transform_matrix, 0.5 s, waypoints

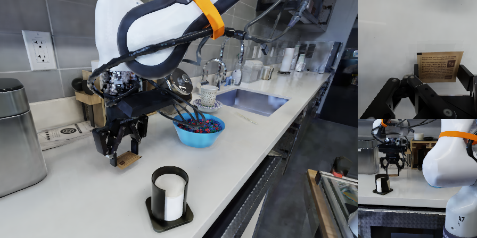R 609 184 36, 0 3 -100, 18 98 3, 63. Camera 337 483 311, 37 -84 -39, -90 -42 6
matrix: -0.984 0.180 0.001 0.609 0.180 0.983 0.026 0.184 0.004 0.026 -1.000 0.036; gripper: 0.063

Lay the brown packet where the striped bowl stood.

matrix: -0.979 0.205 -0.004 0.631 0.205 0.979 0.001 0.187 0.005 0.001 -1.000 0.016; gripper: 0.062
